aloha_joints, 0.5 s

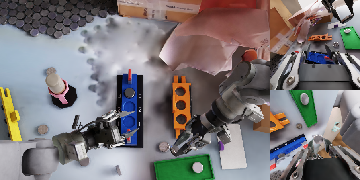R joints -107 -40 40 123 -94 9 39, 217 -101 160, -29 63 -72, -86 15 49, 33. L joints 128 43 -48 -127 -37 -20 -19, 323 7 158, 28 -84 -46, -91 -7 -41, 52. Camera 118 44 1002, 34 -7 -94, -20 -98 0
[2.239, 0.755, -0.845, -2.221, -0.653, -0.341, -0.338, 0.59, -1.868, -0.701, 0.698, 2.147, -1.639, 0.163, 0.678, 0.38]

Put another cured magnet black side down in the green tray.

[2.130, 1.178, -1.070, -1.890, -1.437, 0.093, 0.190, 0.59, -1.983, -1.113, 0.934, 2.397, -1.141, 0.448, -0.145, 0.00]
